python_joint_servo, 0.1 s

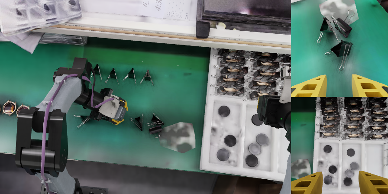R joints -14 76 99 -83 -6 -12, 274 -278 314, 51 -1 -86, 0 -100 1, 38. L joints 0 108 62 -60 51 117, 270 103 60, -16 -77 -61, -95 28 -11, 25. Camera 57 10 1046, 27 3 -96, 10 -100 0
right.servo_j([-0.238, 1.332, 1.731, -1.452, -0.110, -0.212])
right.gripper.move(0.038)
left.servo_j([0.004, 1.883, 1.089, -1.040, 0.886, 2.036])
left.gripper.move(0.025)

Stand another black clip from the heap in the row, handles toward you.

left.servo_j([-0.067, 2.006, 1.127, -1.040, 0.887, 2.033])
left.gripper.move(0.026)
